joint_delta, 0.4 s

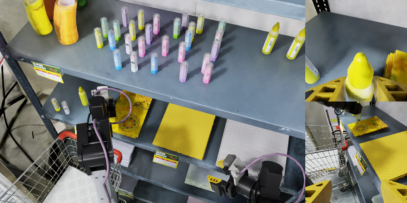R joints 1 38 28 -28 -56 -33, 190 -82 191, 41 84 -35, 90 -44 0, 55. L joints 23 106 44 37 5 1, 448 397 84, 87 27 -41, 30 -95 1, 29. Camera -223 32 1124, 56 13 -82, 23 -97 0

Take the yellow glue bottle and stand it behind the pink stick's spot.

R500500500500500500501 L500544492582483495489
